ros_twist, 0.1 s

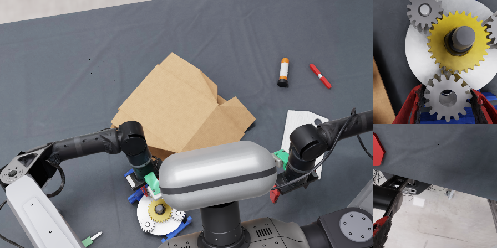R 154 -245 155, -29 5 -96, 21 -97 -11, 98. L 267 111 78, -38 -12 -92, -32 95 1, 42. Camera -26 80 1287, 36 -8 -93, -22 -98 0

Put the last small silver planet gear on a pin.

right_twist: {linear: {x: 0.000, y: 0.000, z: 0.000}, angular: {x: 0.00, y: 0.00, z: 0.00}}
right_gripper: {position: 0.098}
left_twist: {linear: {x: 0.000, y: 0.000, z: -0.012}, angular: {x: 0.00, y: 0.00, z: 0.00}}
left_gripper: {position: 0.000}
